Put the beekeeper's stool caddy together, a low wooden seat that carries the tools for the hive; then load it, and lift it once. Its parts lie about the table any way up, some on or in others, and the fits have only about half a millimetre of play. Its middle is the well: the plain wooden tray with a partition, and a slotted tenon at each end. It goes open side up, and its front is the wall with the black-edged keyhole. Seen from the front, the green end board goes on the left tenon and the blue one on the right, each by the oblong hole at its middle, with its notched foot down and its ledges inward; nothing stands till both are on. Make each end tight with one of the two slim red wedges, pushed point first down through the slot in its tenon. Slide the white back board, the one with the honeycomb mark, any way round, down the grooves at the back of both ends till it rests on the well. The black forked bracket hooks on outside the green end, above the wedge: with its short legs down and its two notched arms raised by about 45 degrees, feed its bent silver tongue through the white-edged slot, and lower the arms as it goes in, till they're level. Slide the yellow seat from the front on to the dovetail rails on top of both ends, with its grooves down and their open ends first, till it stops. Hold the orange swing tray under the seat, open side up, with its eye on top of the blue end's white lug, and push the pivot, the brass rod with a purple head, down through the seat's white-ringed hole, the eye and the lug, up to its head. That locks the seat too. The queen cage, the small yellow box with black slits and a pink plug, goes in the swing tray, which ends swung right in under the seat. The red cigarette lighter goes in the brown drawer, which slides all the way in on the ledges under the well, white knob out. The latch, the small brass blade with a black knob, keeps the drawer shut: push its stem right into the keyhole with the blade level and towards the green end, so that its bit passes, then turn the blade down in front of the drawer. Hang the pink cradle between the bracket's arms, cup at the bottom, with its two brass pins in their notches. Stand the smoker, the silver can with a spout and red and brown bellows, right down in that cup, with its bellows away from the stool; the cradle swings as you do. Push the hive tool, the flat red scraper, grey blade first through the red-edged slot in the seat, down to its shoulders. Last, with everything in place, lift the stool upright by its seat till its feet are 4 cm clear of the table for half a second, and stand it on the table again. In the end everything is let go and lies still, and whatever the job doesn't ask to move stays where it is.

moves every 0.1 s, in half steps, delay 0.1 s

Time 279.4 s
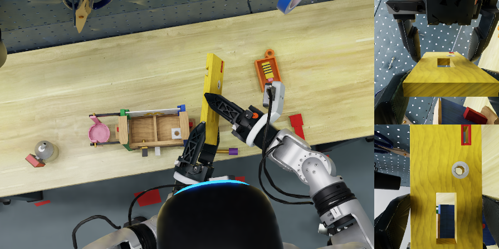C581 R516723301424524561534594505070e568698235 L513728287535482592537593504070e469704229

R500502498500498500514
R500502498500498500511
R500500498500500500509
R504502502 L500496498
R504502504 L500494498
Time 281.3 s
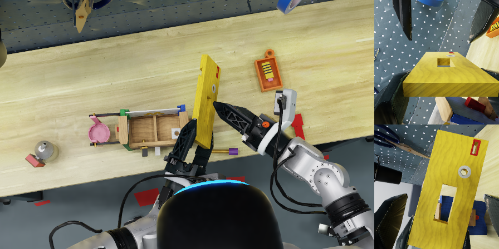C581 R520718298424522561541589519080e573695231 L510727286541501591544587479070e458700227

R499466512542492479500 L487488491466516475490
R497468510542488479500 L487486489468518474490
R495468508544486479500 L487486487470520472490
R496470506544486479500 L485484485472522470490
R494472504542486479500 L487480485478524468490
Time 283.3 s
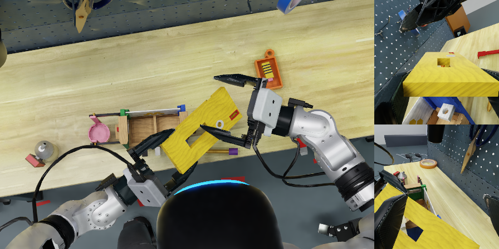C581 R511702292404513525524493597080e577689243 L502720275581500559551549429070e444688229

R499508488532474476500
R501510488530474476500
R503514490530472476500
R505516490530472474500
R505518490528472474500
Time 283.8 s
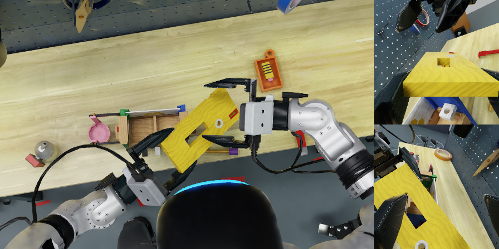C581 R509704288404526508499469595080e577687248 L502720275581500559551549430070e444688229

R507520490528472474500
R509520493526472474500
R511522493526474472500
R512524495524474472500
R512522497522478476500
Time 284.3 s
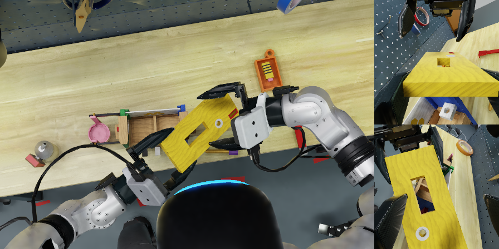C581 R510709284410544493471454584080e576685252 L502720276581500559551549430070e444688229

R512516501517482481500
R514514501515486483500
R512514505513488485500
R512514505513488485500
R512514505513488485500
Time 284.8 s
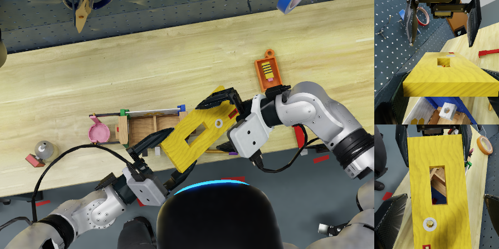C581 R511714282419556486453450573080e575683255 L502720276581500559551549430070e444688229

R508508507509494491500
R505502508504498494500
R505496510
R503494510
R503494512
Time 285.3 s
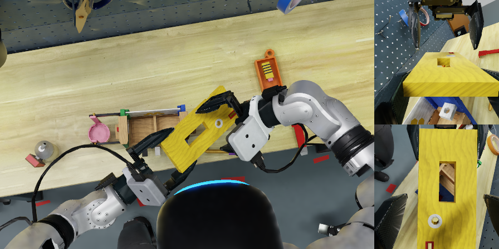C581 R512716281423561484446450568080e575683256 L502720276581500559551549430070e444688229

R503494512
R503496510
R502494506
R502496504
R500496502
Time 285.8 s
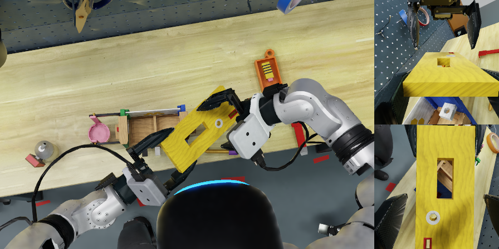C581 R513715282423562485447450568080e575682256 L502720276581500559551549430070e444688229

hold
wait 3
R496504500
R490508499
R486512499
R486516497
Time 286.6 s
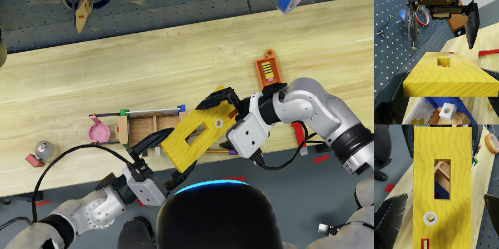C581 R512715283422561485447449568080e574683256 L502720276581500559551549430070e444688229

R488518497498500498500
R486516497
R490514497
R490514495
R488514495
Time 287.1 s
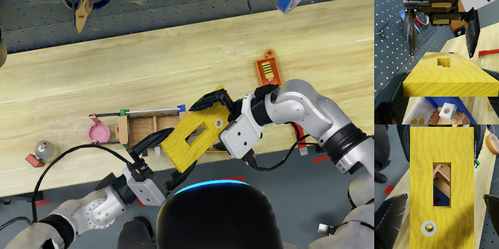C581 R509717282422561485448450569080e572684257 L502720276581500559551549430070e444688229

R486516495
R486518495
R490516497
R494510498
R496508498
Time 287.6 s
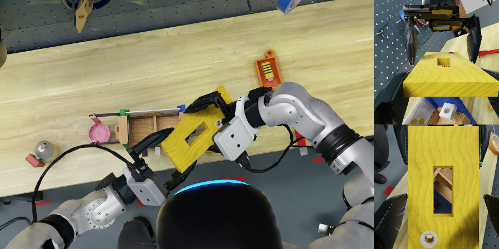C581 R507719282422561485448450569080e571685257 L502720276581500559551549430070e444688229

R498506498500500500460
R498506498500500500460
R496504498502500500460
R496502498502500500460
R498502498500500500460
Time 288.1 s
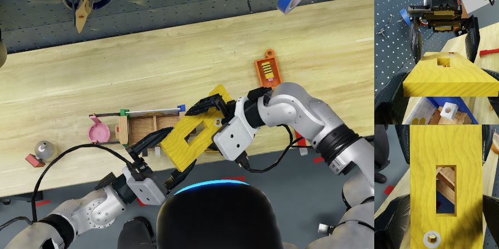C581 R507720282422561485448450569070e571685257 L502720276580501560552549430070e444688230

L502500496
L502500496
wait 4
L502498498500500498514
L502498498500500498511
L502498500500500498509
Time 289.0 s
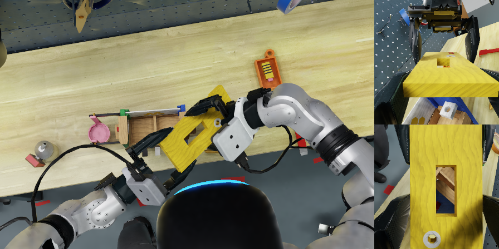C581 R506720282422561485447450569070e571685257 L502720275581500559552549430075e444688229

L494506504
L494506504
L494506504
L494506504
L496504502
hold
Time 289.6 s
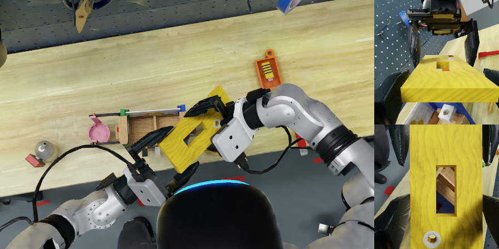C581 R506720281422561485447450569070e571686257 L502720275581500559552549430080e444688229

hold
hold
L483500487
L468500474
L449492462502502504500
L439484460501504508500
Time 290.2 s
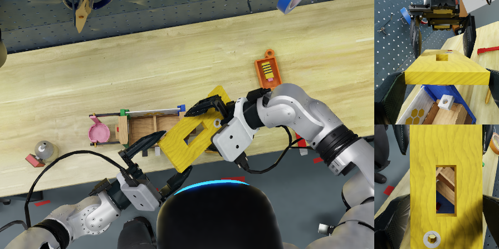C581 R507720282422561485448450569070e571685257 L498721273580501560552549430080e442686228

L448482466501506508500
R489488489493510491490 L454478475499508516500
R479476480485522485490 L449478482496510526500
R470472472481530481490 L443482488491512535500
R468476470479532478490 L446488494487510535500
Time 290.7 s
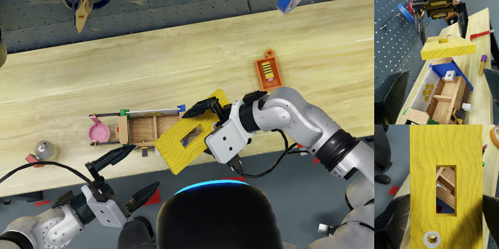C581 R504717280425565488450457575070e571685256 L484717266582515555540555427080e436675224

R468488470480534476490 L448496502485508535500
R468498468480532476490 L448502504483506535500
R470506470482532477490 L449508510479504535500
R474514474482534475490 L449510514475502534500
R474524474482534475490 L452516521472500532500
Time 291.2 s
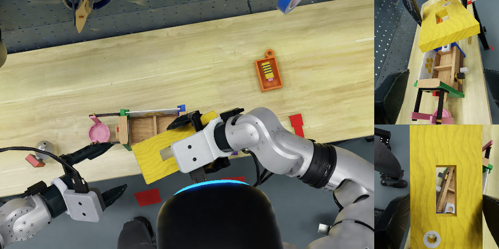C581 R496715273433574492465478591070e566687258 L472717267577543546518554418080e433661225

R476530474484534473490 L454520523470500530500
R476540476484534473490 L462526527466498526500
R477546478484534473490 L464528531464496525500
R482546495488530477490 L471534538462496521500
R487542513493524479490 L479536543461496519500
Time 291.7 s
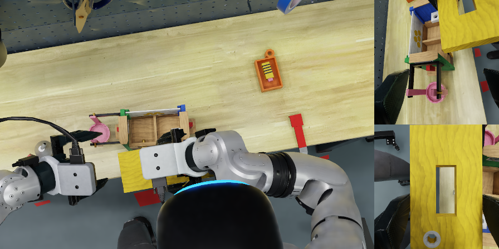C581 R489721267446584494485498599070e553691259 L465721271567568530507535407080e433659228

R493526520499514488490 L491538547461494513500
R495512512502506494490 L495536546463492509500
R499504508 L497526538473494506500
R496498504 L498518534482494505500
R496498504 L500514530488496503500
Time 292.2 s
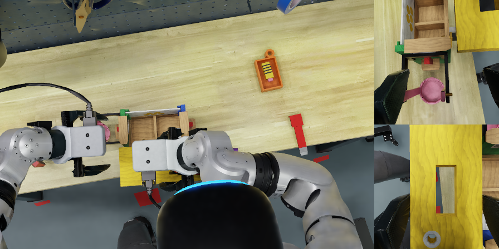C581 R488726269452588495493502600070e548692259 L466729278562578510505509401080e436667237

R496498504 L506512529490496499500
R496498502 L504508524492496499500
R498500502 L502504524496496500500
L505508518494498500500
L505510512492498499500
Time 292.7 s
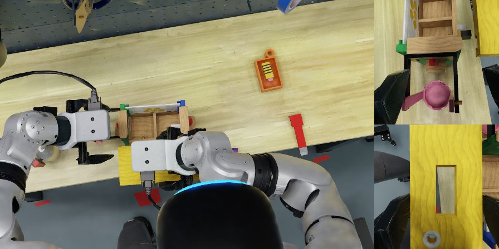C581 R488726269452588497493500600070e548692259 L467731283561579507507504400080e439671242

L507514509490500501500
L506514500490500501500
L504512496492500501500
L495498510
L497496510
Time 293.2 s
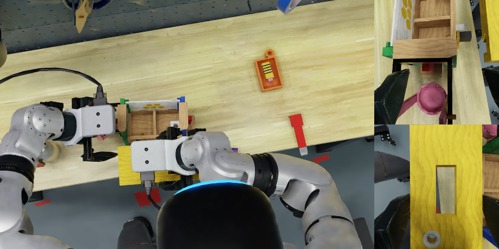C581 R488726269452588497493500600070e548692259 L469733283561579502506497400080e441673245

L497496510
L497496510
L497494510
L499494508
L500494506
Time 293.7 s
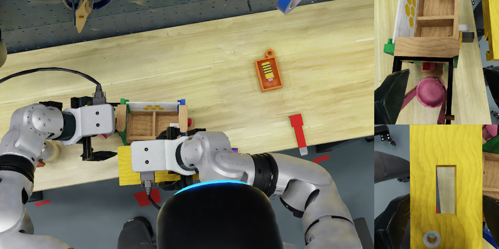C581 R488726269452588497493500600070e548692259 L468733284561579502507498400080e441673245

L500496506
L500498504
hold
hold
hold
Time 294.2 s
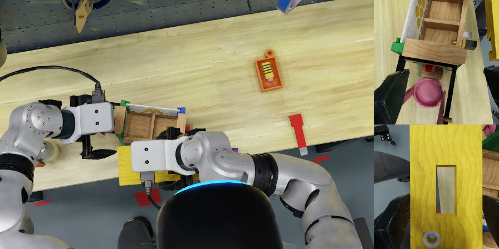C581 R488726269452588497493500600070e548692259 L468733284561579503507498400080e442674246

L505508516500518498500
L510518531500534500500
L512530527500530500500
L499532508500516504500
L496528494499506508500
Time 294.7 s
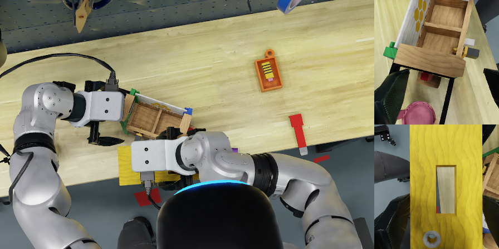C581 R488726269452588497493500600070e548692259 L472736290563578495492499400080e453680255

L494516494499504508500
L494508496500502506500e512504505
L496504498e512502505
Le512502505
Le514504505
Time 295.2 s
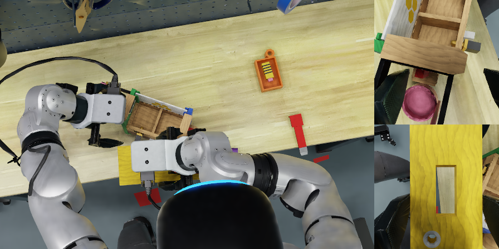C581 R488726269452588497493500600070e548692259 L472739289560579494491499400080e457682257

L496502496e512506505
L496502498e512506505
Le514506505
Le516508505
Le514508505
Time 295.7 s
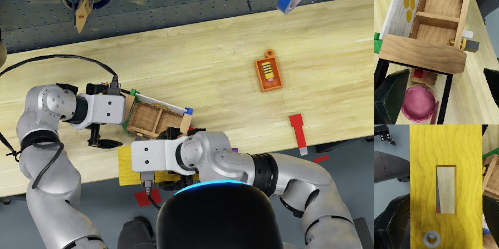C581 R488726269452588497493500600070e548692259 L471739289560580493490498400080e457681257

Le514508503
Le512508503
Le512508503
Le512506503
Le512506503
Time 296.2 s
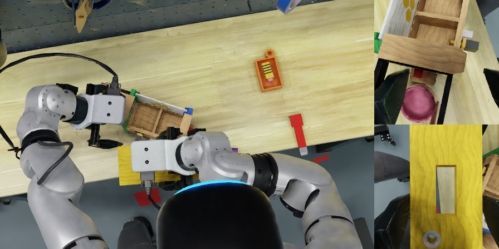C581 R488726269452588497493500600070e548692259 L471739289560580493490498400080e457681257

Le510506503
Le510506503
Le510506503
Le510506503
Le510506503
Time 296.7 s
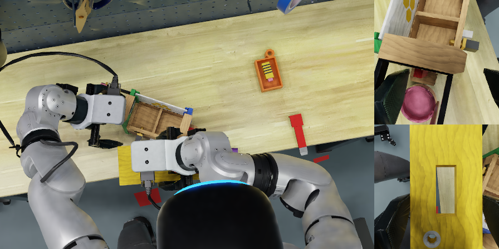C581 R488726269452588497493500600070e548692259 L471739289560580493491498400080e457681257

Le510506503
Le510506501
Le510506501
Le510506501
Le510506501
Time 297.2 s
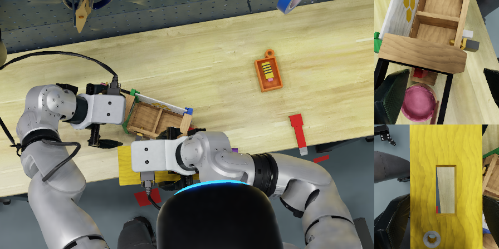C581 R488726269452588497493500600070e548692259 L471739289560580493491498400080e457681257

hold
L500498500
hold
hold
L498502496e504506498
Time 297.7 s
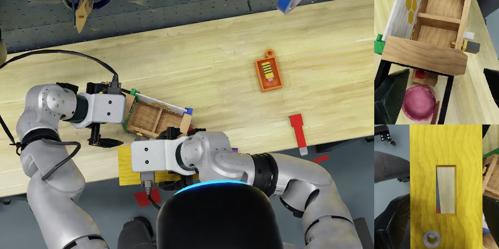C581 R488726269452588497493500600070e548692259 L472738289560579494491499400080e457681257

L496502496e506506498
Le506508498
Le508508501
Le508508501
Le508508501
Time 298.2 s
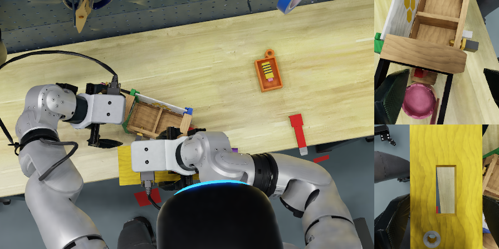C581 R488726269452588497493500600070e548692259 L471739289560580493490499400080e457680257

Le508508501
Le510510501
Le510510501
Le510510501
L500494500
L498488500
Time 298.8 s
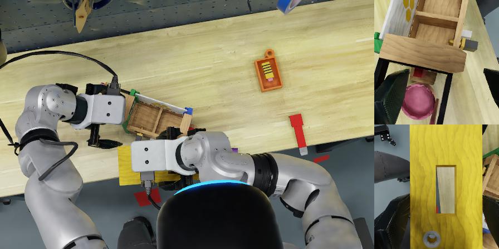C581 R488726269452588497493500600070e548692259 L471738289560580494491499400080e456679257

L496486496
L498488494
L498488494
L500486496
L498486496
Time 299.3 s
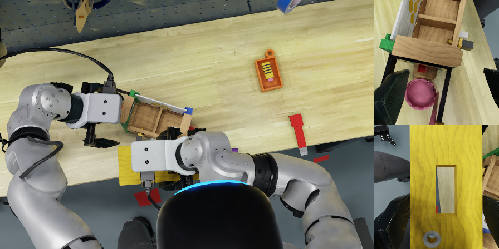C581 R488726269452588497493500600070e548692259 L470735289560580494491499400080e452674257

R500500498 L498486498
R500500496 L498488498
R500500494 L498486500500504502500
R500500494 L498484498
R500500494 L498484500
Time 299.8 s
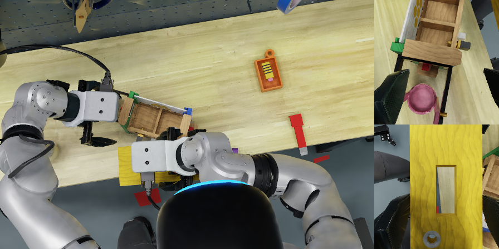C581 R488726269452588497493500600070e548692259 L469732289560580494491499400080e450671257

R500500494 L498486500500502504500
R502500494 L500488502499504508500
R504498494 L500488504499504512500
R504498496 L502490504499504512500
R506498496 L500490504501504514500
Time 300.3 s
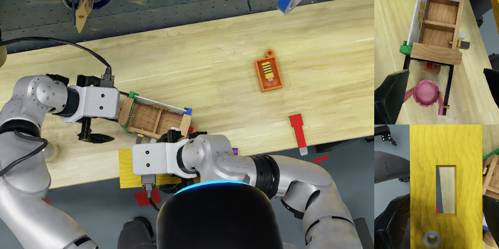C581 R488725268452588497493500600070e548692258 L469728290555583493490499401080e449665257

R506498496 L500490504501506514500
R506498496 L500492504501506514500
R508498497 L502496506501506516500
R512496497 L503500508501506518500
R516496497 L503504508503506520500
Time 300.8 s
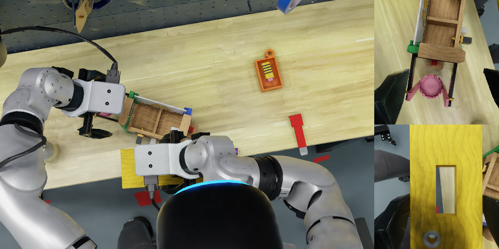C581 R490725268452588498494499600070e550692258 L468726292545589493487499401080e449661259

R514494497 L507506509503508520500
R514496497 L505506508503508518500
R514496499 L507508509501508518500
R516496497 L507508509503506518500
R516496497 L509508509503506518500
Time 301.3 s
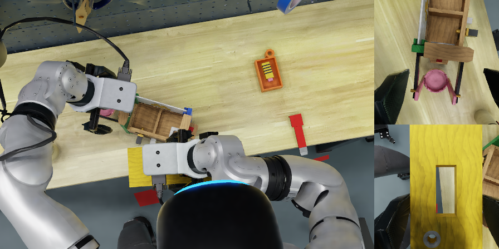C581 R493724269452588498494499600070e552692259 L469727294534594493484499401080e451658261

R512496497 L506508506503506516500
R506496496 L506506506501506510500
R502498496 L504502504502504504500
R500500496 L504498504
L502498504
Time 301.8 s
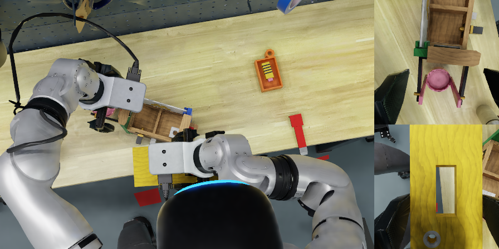C581 R495723269452588498493499600070e554692259 L470728295526596493482498402080e453657262

L502498502
L502498502
L504498502
L504498502
L504498502
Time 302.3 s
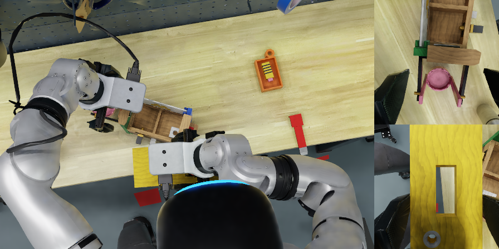C581 R494723268452587497493499600070e554692259 L470728295526596493482498402080e453657262

L504498502
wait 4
L502506500
L504512500
L504516500
L504518498
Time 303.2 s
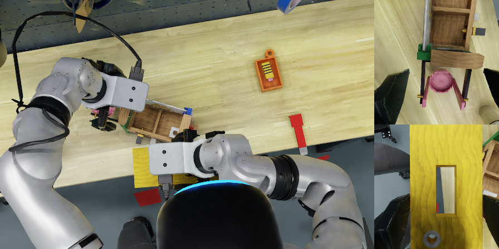C581 R495723268452587497493500600070e554692259 L471729295526596494481499402080e454658263

L502516498
L502518496
L502520496
L504520496
L502520498
